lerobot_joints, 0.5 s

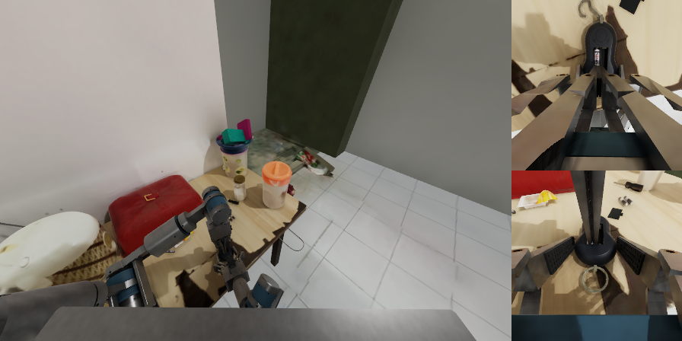R joints 112 -104 -145 -73 -22 50 40, 416 137 19, 73 37 -58, 44 -90 -1, 69. L joints -117 -97 144 -90 -19 111 -86, 415 141 43, 0 0 -100, 44 -90 0, 0. Torso joints 28. Base. Camera 49 1 777, 79 0 -61, 0 -100 0
{"right_j1.pos": 111.6, "right_j2.pos": -103.8, "right_j3.pos": -144.8, "right_j4.pos": -73.1, "right_j5.pos": -22.0, "right_j6.pos": 50.4, "right_j7.pos": 40.5, "right_grip.pos": 74, "left_j1.pos": -117.4, "left_j2.pos": -96.7, "left_j3.pos": 144.3, "left_j4.pos": -90.2, "left_j5.pos": -19.5, "left_j6.pos": 110.8, "left_j7.pos": -85.9, "left_grip.pos": 0, "t1.pos": 28.0, "forward.pos": 0.0, "left.pos": 0.0, "turn_left.pos": 0.0}

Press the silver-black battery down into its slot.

{"right_j1.pos": 111.6, "right_j2.pos": -103.8, "right_j3.pos": -144.8, "right_j4.pos": -73.1, "right_j5.pos": -21.9, "right_j6.pos": 50.3, "right_j7.pos": 40.4, "right_grip.pos": 30, "left_j1.pos": -118.3, "left_j2.pos": -95.8, "left_j3.pos": 144.9, "left_j4.pos": -88.9, "left_j5.pos": -21.0, "left_j6.pos": 109.2, "left_j7.pos": -86.3, "left_grip.pos": 0, "t1.pos": 28.0, "forward.pos": -0.1, "left.pos": 0.1, "turn_left.pos": 0.0}
